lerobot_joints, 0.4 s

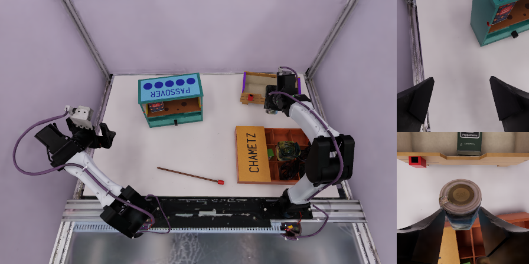R joints 5 95 72 -24 10 10, 433 -285 151, 69 -10 -72, -14 -99 0, 54. L joints 52 58 56 -44 54 41, 246 419 242, 89 -18 -43, -20 -98 1, 90. Camera -159 29 954, 49 3 -87, 1 -100 -2
{"right_j1.pos": 4.9, "right_j2.pos": 94.7, "right_j3.pos": 72.4, "right_j4.pos": -24.3, "right_j5.pos": 9.6, "right_j6.pos": 9.9, "right_grip.pos": 60, "left_j1.pos": 52.0, "left_j2.pos": 58.3, "left_j3.pos": 56.0, "left_j4.pos": -44.4, "left_j5.pos": 54.3, "left_j6.pos": 40.6, "left_grip.pos": 100}

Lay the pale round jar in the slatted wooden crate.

{"right_j1.pos": -2.3, "right_j2.pos": 103.8, "right_j3.pos": 89.4, "right_j4.pos": -29.2, "right_j5.pos": 3.8, "right_j6.pos": 4.4, "right_grip.pos": 15, "left_j1.pos": 52.0, "left_j2.pos": 58.3, "left_j3.pos": 56.0, "left_j4.pos": -44.4, "left_j5.pos": 54.3, "left_j6.pos": 40.6, "left_grip.pos": 100}
